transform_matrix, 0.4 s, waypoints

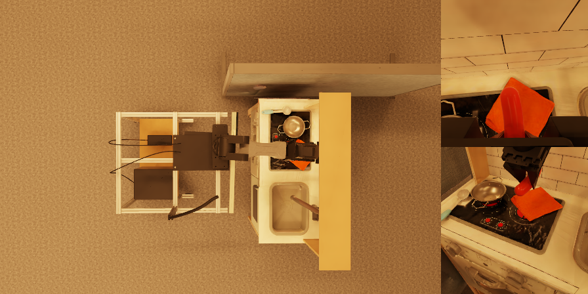R 346 -24 76, 53 -6 -85, -8 -100 2, 26. Camera -57 16 2009, 3 -1 -100, 100 0 3
matrix: 0.846 -0.084 0.527 0.346 -0.060 -0.996 -0.063 -0.024 0.530 0.022 -0.848 0.076; gripper: 0.026

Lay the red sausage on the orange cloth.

matrix: 0.884 -0.116 0.452 0.343 -0.088 -0.993 -0.082 -0.039 0.459 0.032 -0.888 0.063; gripper: 0.022
